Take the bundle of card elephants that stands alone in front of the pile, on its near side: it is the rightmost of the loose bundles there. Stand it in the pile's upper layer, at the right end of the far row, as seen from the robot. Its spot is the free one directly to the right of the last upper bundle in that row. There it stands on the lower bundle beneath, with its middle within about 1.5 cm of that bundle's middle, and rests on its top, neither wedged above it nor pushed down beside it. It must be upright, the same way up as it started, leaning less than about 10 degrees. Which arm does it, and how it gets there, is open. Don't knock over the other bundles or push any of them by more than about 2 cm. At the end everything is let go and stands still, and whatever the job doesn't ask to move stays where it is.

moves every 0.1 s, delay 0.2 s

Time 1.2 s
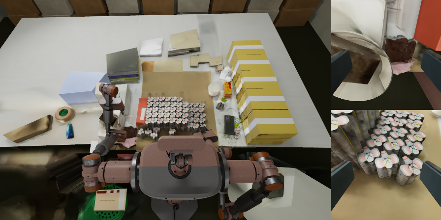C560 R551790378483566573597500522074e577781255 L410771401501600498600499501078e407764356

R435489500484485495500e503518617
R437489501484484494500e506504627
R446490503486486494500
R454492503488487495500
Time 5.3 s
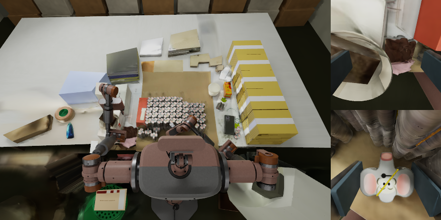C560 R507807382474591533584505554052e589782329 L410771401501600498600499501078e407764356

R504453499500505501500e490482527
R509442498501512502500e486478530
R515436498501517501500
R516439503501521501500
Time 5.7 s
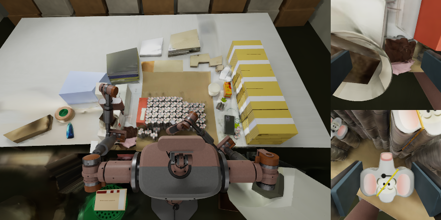C560 R510790381477591534589506544052e584777336 L410771401501600498600499501078e407764356

R516445509501525502500
R514463518501526502500e486471526
R511477526501526502500e495474527
R511491535500526501500
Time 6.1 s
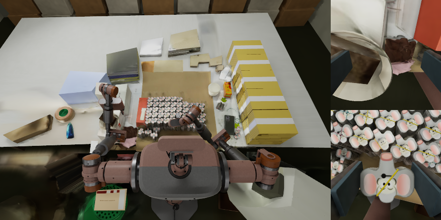C560 R516769384487590542599509510052e576767345 L410771401501600498600499501078e407764356

R511499539500527501500
R511504540500527501500
R511504541500526501500
R511505542499526501500
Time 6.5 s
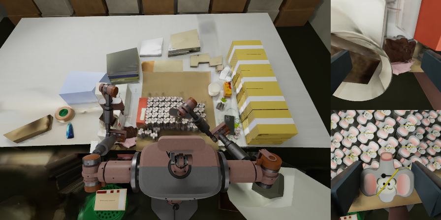C560 R521768399503590543595511470052e575758353 L410771401501600498600499501078e407764356

R512505543499527501500
R511504539500524501500
R510504536500522500500
R507503525500515500500
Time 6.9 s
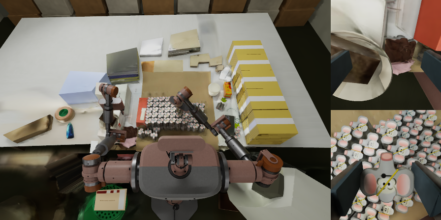C560 R526770416517591539576513437052e575750360 L410771401501600498600499501078e407764356

R505501517500509500500
R502500507500504500500
R501499502
hold
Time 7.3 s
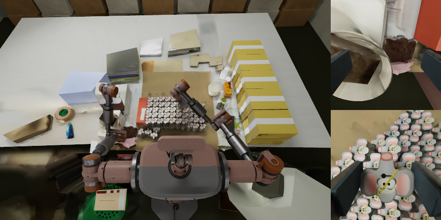C560 R528771423523591535565513425052e575743364 L410771401501600498600499501078e407764356

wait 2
R504500507
R508500514
R517501528500500499500
R524501539
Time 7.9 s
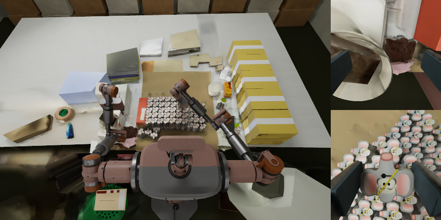C560 R528771425522591536566513426052e576742365 L410771401501600498600499501078e407764356

R526501543501501498500
R525503541
R515518526499501498500
R505531512497501498500
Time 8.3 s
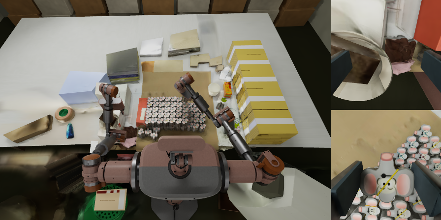C560 R539772442525590537566512426052e577740367 L410771401501600498600499501078e407764356

R498535502497500497500
R496534498497500497500
R495529496
R497524497
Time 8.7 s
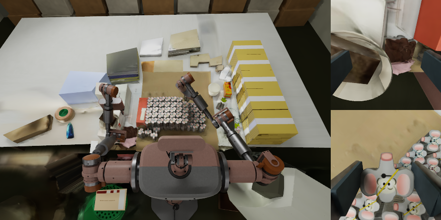C560 R540784445528590533566507425052e576740366 L410771401501600498600499501078e407764356

R498517498499500499500
R499511499e501498501
R500505500
hold
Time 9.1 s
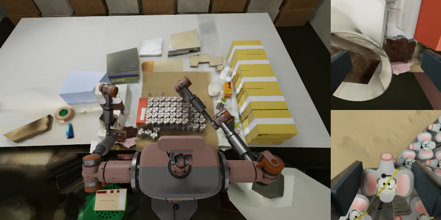C560 R539792444529590531566505425052e575741365 L410771401501600498600499501078e407764356

hold
hold
R500500500500500500514
R500500500500500500511
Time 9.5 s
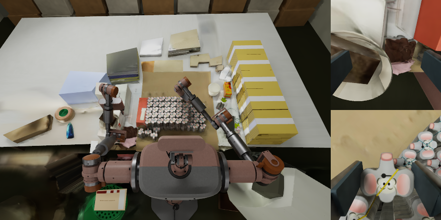C560 R539792444529590532566505425052e575741365 L410771401501600498600499501078e407764356

hold
hold
hold
hold
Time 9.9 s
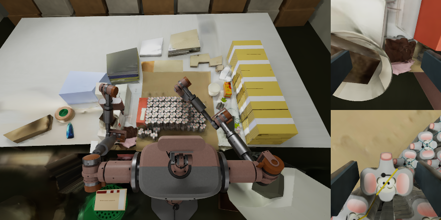C560 R539792444529590532566505425063e575741365 L410771401501600498600499501078e407764356

hold
R501492501
R501485501501500501500
R504476498
R507471495
R511469492500500500513
R514470489499500500513
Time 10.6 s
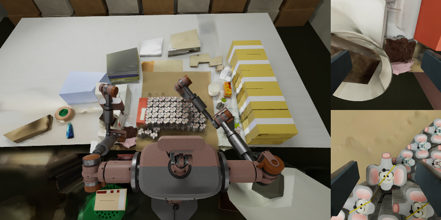C560 R539784443528590533566506425063e577740366 L410771401501600498600499501078e407764356

R511479492500500500507
R507487495
R503494498e497502498
R501498500e495501498
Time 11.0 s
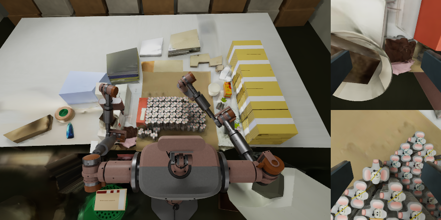C560 R543774439528590533566506426078e580740367 L410771401501600498600499501078e407764356

hold
hold
hold
hold
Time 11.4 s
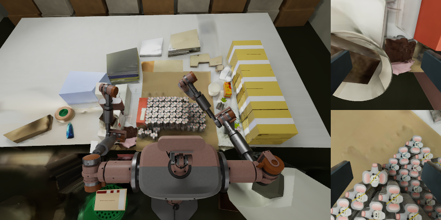C560 R545773440529590533566506425078e580740367 L410771401501600498600499501078e407764356

hold
hold
hold
hold
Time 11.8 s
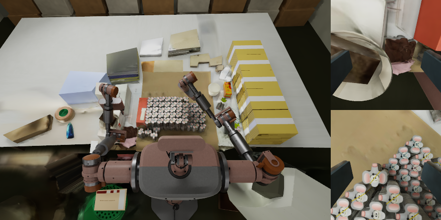C560 R545774440529590533566506425078e580740367 L410771401501600498600499501078e407764356

hold
hold
hold
hold
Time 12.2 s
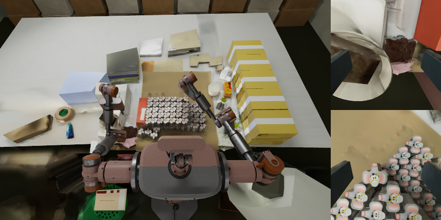C560 R545774440529590533566506425078e580740367 L410771401501600498600499501078e407764356

hold
hold
hold
hold
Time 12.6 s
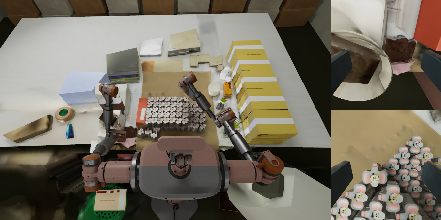C560 R545774440529590533566506425078e580740367 L410771401501600498600499501078e407764356

done
